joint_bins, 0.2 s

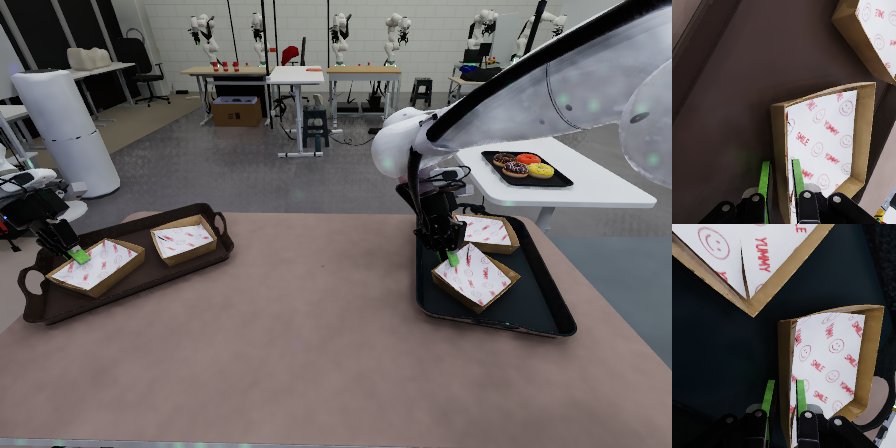R joints 10 34 12 -87 -17 88 79, 535 -288 35, -45 -35 -82, -65 -50 57, 22. L joints -9 36 43 -97 -43 91 69, 538 566 31, -18 -53 -83, -26 -78 56, 22. Camera 12 -30 493, 82 0 -57, 0 -100 0

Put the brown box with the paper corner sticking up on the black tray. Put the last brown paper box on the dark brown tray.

129 130 128 136 128 122 127 63 132 127 127 133 131 124 126 64
